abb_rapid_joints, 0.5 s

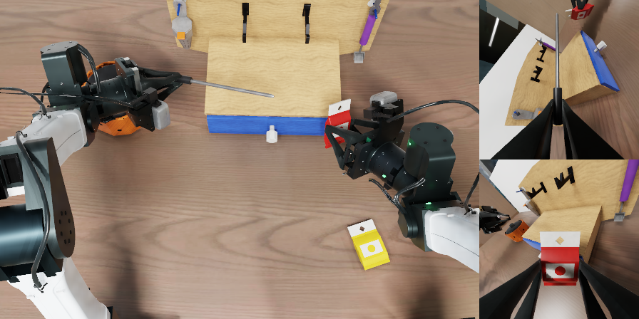R joints 8 90 26 39 -30 12, 366 -123 119, 72 58 -38, 44 -81 -39, 48. L joints 8 113 61 10 68 101, 443 162 150, 42 -87 -25, -53 -2 -85, 12. Camera 11 34 915, 35 2 -94, 1 -100 -2
T_ROB_R: MoveAbsJ [7.7,90.1,25.5,38.8,-29.6,11.7], vmax, fine, tool0;
T_ROB_R: g_MoveTo 47.5;
T_ROB_L: MoveAbsJ [7.7,113.3,61.2,9.8,68.0,101.3], vmax, fine, tool0;
T_ROB_L: g_MoveTo 12.5;

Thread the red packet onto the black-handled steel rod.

T_ROB_R: MoveAbsJ [6.3,104.3,39.8,43.6,-63.0,-16.4], vmax, fine, tool0;
T_ROB_R: g_MoveTo 3.0;
T_ROB_L: g_MoveTo 0.0;
